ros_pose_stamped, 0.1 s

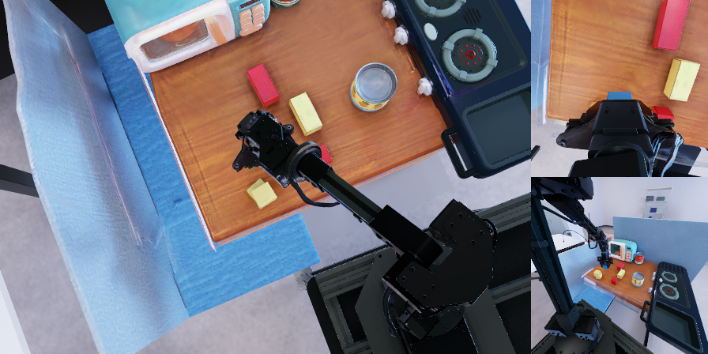R 278 146 78, 0 0 -100, 27 -96 0, 29. Camera 149 188 956, 11 -4 -99, -34 -94 0
pose: {position: {x: 0.2784, y: 0.1461, z: 0.0777}, orientation: {x: -0.991, y: -0.134, z: -0.001, w: 0.000}}
gripper: {position: 0.0288}

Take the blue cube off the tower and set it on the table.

pose: {position: {x: 0.2916, y: 0.1375, z: 0.0584}, orientation: {x: -0.993, y: -0.121, z: 0.003, w: 0.004}}
gripper: {position: 0.0171}
